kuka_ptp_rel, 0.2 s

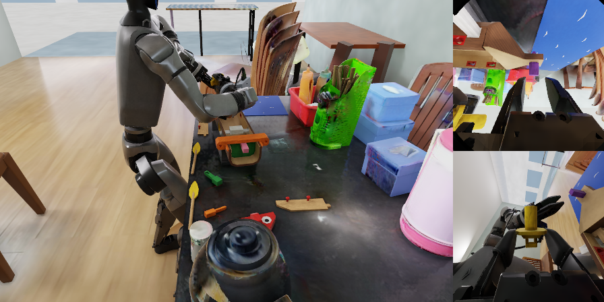R joints -41 -33 20 16 94 73 40, 220 19 195, -8 99 11, 15 12 -98, 44. L joints -74 81 -103 -46 83 11 -56, 252 120 140, 70 -16 -69, 19 98 -3, 32. Camera -124 -886 519, 33 78 -54, 92 -39 0

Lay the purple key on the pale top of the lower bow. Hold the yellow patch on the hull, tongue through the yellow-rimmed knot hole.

R: PTP_REL {A1 -0.02, A2 0.09, A3 0.02, A4 -0.09, A5 -0.05, A6 -0.01, A7 0.10}
R: GRIP(0.0)
L: PTP_REL {A1 -3.52, A2 3.39, A3 1.02, A4 -0.19, A5 -11.10, A6 -2.42, A7 2.80}
